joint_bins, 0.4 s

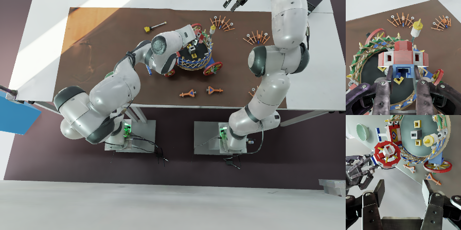R joints 5 20 -9 -59 38 59 -10, 535 -247 417, -37 50 -78, 23 -77 -60, 60. L joints 6 -24 -59 -132 -26 169 -8, 429 -74 328, 63 -45 -63, -48 -87 14, 31. Camera -219 11 1142, 25 1 -97, 3 -100 0

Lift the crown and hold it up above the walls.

121 150 145 122 158 124 110 172 128 128 128 128 128 128 128 0
